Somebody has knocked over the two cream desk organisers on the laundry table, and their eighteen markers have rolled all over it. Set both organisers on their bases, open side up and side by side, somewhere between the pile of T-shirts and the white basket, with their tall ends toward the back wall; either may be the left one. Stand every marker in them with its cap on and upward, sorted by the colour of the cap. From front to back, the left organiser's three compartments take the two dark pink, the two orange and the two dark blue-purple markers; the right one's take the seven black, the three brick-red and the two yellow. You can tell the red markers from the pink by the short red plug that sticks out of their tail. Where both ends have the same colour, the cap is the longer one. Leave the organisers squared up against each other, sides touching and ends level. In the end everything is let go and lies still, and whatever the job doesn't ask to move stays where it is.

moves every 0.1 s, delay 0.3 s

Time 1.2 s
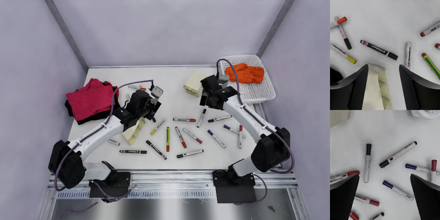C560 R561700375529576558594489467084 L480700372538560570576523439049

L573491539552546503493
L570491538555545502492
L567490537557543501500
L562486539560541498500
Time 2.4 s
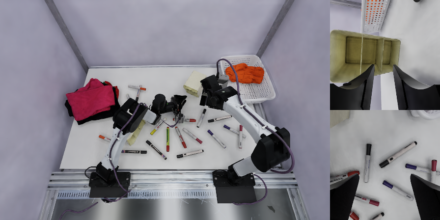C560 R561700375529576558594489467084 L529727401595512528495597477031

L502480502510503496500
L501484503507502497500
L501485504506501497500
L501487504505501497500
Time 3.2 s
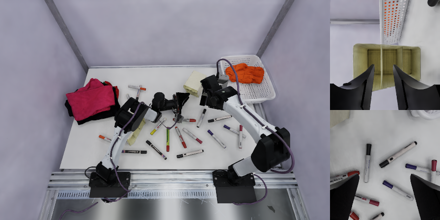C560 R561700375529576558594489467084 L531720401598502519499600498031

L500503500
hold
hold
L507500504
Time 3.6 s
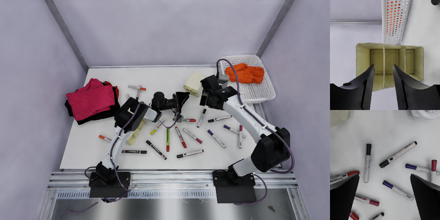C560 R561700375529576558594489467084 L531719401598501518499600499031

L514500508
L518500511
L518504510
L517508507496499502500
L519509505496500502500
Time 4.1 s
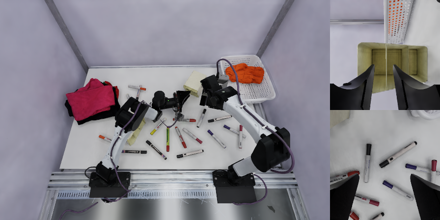C560 R561700375529576558594489467084 L533718403598499518500600501031

L520509505496499502500
L519508506496499502500
L518508507496499502500
L517508507496499502500
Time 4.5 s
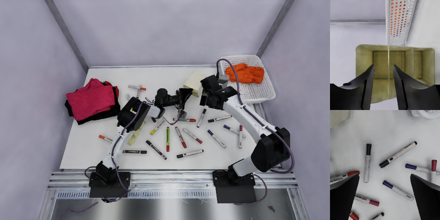C560 R561700375529576558594489467084 L537717406598499518501600502031

L513508504496499502500
L509509501495498503500
L506508498495498503500
L505506498496499502500
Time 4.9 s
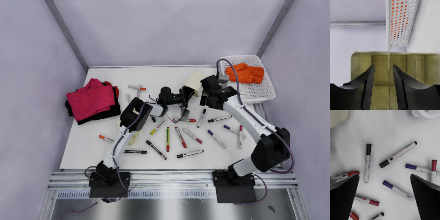C560 R561700375529576558594489467084 L541717409598498517501600503031

L505504498497499501500
L504503498497499501500
L504503498
L503502498
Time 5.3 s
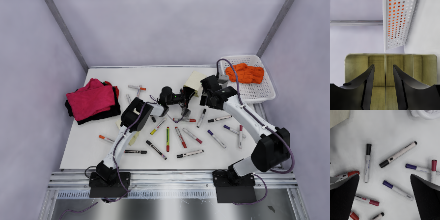C560 R561700375529576558594489467084 L542719409598500518500600501031

hold
hold
L499498501
L499498501
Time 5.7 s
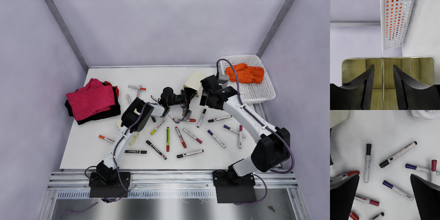C560 R561700375529576558594489467084 L543720409598501518499600499031

L499498501
L499498500
L499498501
L499497500
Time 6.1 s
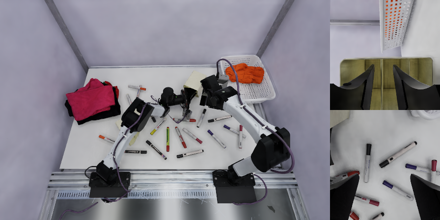C560 R561700375529576558594489467084 L543720409598502519499600498031

L499497500
L500498500
L500497500501500500470
L500497500501500500470
L500497500501500500482
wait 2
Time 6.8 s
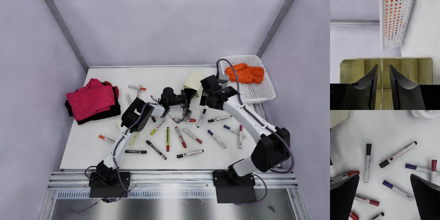C560 R561700375529576558594489467084 L543719409598501519499600498010

hold
L500493500
L499485500
L491472500491498503499
L483460500483496504499
L466455500473493506499
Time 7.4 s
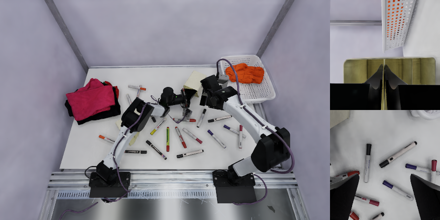C560 R561700375529576558594489467084 L543719409598501519499600499002

L452454503467490507499
L442461506464488508499
L437471506462487509499
L441488501459488510499
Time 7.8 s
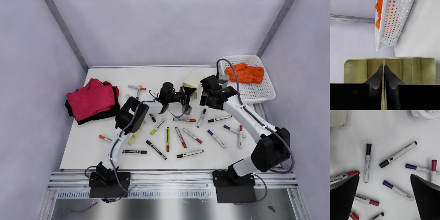C560 R561700375529576558594489467084 L539712407597512520492597479002

L447499495456489510499
L455501493456490510499
L459497491457490509499
L464497488459490508499
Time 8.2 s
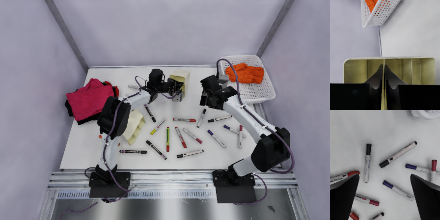C560 R561700375529576558594489467084 L520704410592531526489582444002

L468503486458490507499
L475518484459491507499
L481532484459492507499
L487540483462494507499
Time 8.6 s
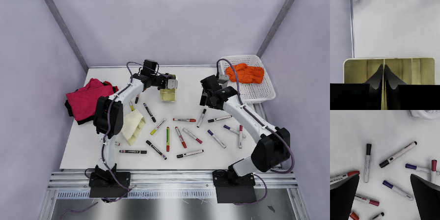C560 R561700375529576558594489467084 L508702410584550521491552415002

L491536484467495505499
L495526488474496503499
L497518491480496501499
L499510495487497500499
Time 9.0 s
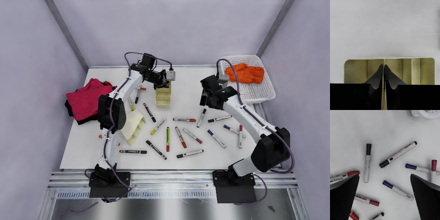C560 R561700375529576558594489467084 L502708408578562510496520402002

L500506497492499498499
L501503500495500497499
L503502503497500497499
L503502504498500497499
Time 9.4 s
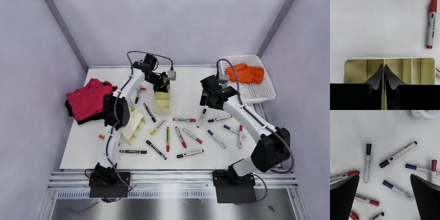C560 R561700375529576558594489467084 L500713405574567501499502400002

L503503504498500497499
L502503503499500497499
L503501502499501497499
L503498500500501497499
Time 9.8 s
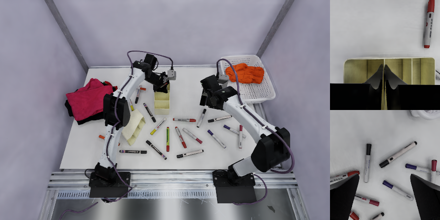C560 R561700375529576558594489467084 L500713405574568500500500400002

L504497500500501497499
L503498499
L502499500
hold
